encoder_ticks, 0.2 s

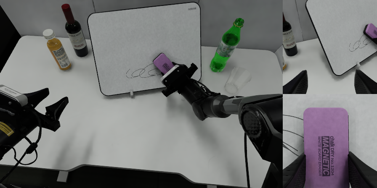R joints 22 121 -52 -12 -45 -26, 469 -92 101, 82 49 -31, 58 -66 48, 47. L joints -21 39 -13 -13 -4 13, 244 219 230, 89 -32 -33, -34 -94 1, 57. Camera 7 -38 685, 51 6 -86, 11 -99 0
2299,3424,1452,1911,1538,1747,47,1812,2493,1904,1894,1998,2200,57

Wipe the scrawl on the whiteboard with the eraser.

2419,3451,1423,2079,1554,1674,1,1812,2493,1904,1894,1998,2200,57
